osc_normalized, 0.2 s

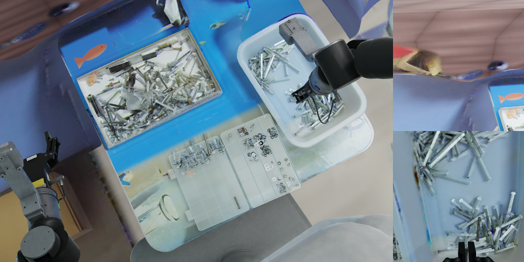R 276 -332 73, 1 0 -100, -13 -99 0, 3. L 479 230 195, 82 -12 -56, -15 -99 0, 70. Camera 164 38 1228, 15 -10 -98, -54 -84 0

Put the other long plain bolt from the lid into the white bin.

[0.010, -0.024, -0.167, 0.005, 0.005, 0.005, 1.00, 0.000, 0.000, 0.000, 0.000, 0.000, 0.000, -1.00]
